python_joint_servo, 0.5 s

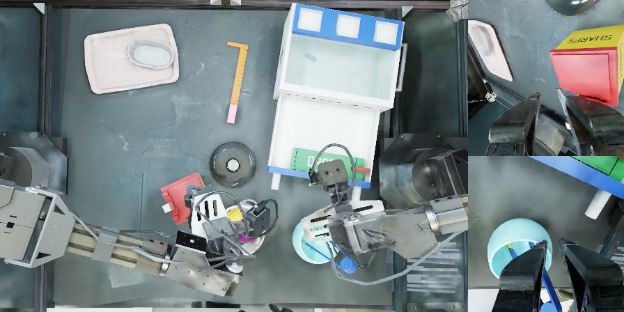R joints 17 -10 34 1 74 94, -85 -237 121, 3 -16 -99, 24 -96 17, 11. L joints -18 32 -20 26 106 -27, -34 65 149, 55 31 -78, -81 -6 -59, 17. Camera 1 -1 861, 6 -3 -100, 0 -100 3
right.servo_j([0.301, -0.173, 0.602, 0.017, 1.290, 1.645])
right.gripper.move(0.011)
left.servo_j([-0.309, 0.564, -0.353, 0.456, 1.856, -0.469])
left.gripper.move(0.017)

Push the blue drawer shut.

right.servo_j([0.456, -0.197, 0.667, -0.259, 1.322, 2.161])
right.gripper.move(0.000)
left.servo_j([-0.174, 0.613, -0.416, 0.301, 1.757, -0.717])
left.gripper.move(0.034)
